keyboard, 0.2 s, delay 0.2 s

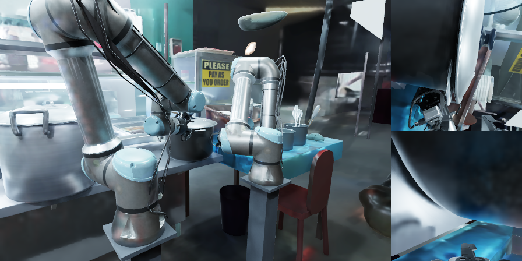R 144 372 1387, -42 56 71, -35 -82 45, 0. L -19 194 1073, 44 15 88, -7 -98 20, 36. Camera 429, 0 20 98, 100 0 0

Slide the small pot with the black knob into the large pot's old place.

R> a1 r1 w1 q1 j1 L> d2 f3 w2 q1 j1 x1
